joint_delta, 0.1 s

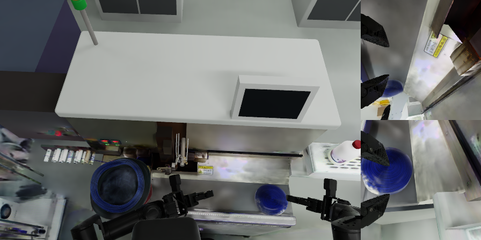R joints -54 -77 113 -55 -106 13 46, 297 -579 84, 40 41 -82, -7 -88 -47, 61. L joints -24 22 -73 -90 99 6 22, 330 -179 86, 34 -73 -59, -4 -64 77, 61. Camera 75 -40 1342, 47 -1 -88, -2 -100 -1

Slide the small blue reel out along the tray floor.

R520524504526484486507498 L500500500500500500500499
